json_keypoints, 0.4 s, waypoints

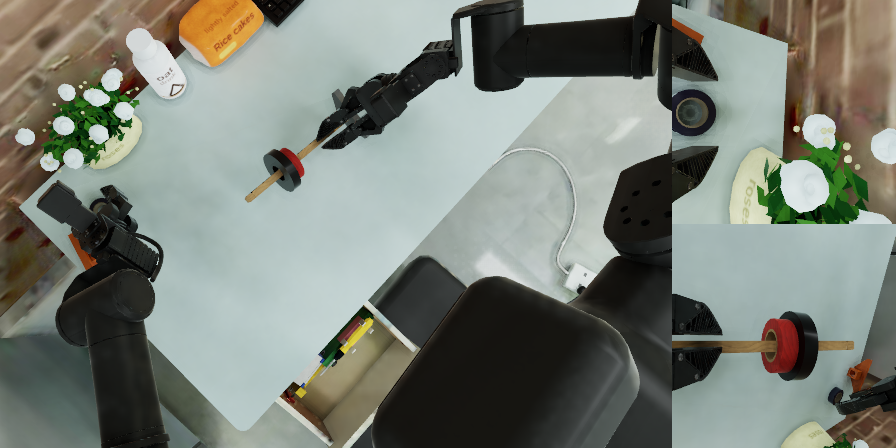R 432 -193 81, 30 72 -62, 94 -11 33, 12. L 659 188 43, 70 4 -71, 6 -100 1, 61. Camera 199 22 998, 11 -12 -99, -73 -69 0
{"right": {"points": [395.4, -280.3, 155.5, 416.7, -191.6, 75.8, 446.8, -195.2, 86.3]}, "left": {"points": [574.3, 183.7, 127.9, 661.4, 148.1, 43.2, 656.2, 228.9, 42.5]}}

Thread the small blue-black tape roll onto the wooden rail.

{"right": {"points": [395.5, -280.3, 155.4, 422.3, -192.3, 77.7, 441.1, -194.6, 84.3]}, "left": {"points": [572.3, 184.2, 113.5, 659.4, 149.0, 28.8, 655.0, 229.0, 28.9]}}
